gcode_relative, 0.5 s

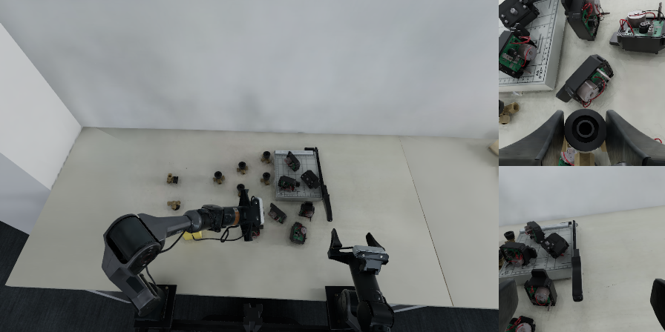R 179 -293 150, 96 0 -28, -4 -99 -13, 99. L 271 -22 74, 37 -62 -69, -91 -11 -39, 30. Camera -94 -2 937, 54 2 -84, 4 -100 0

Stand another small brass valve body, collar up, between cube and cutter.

T2 G91 G1 X-60.7 Y-11.9 Z-2.8 A-6.3 B10.5 C-4.9 S16.5
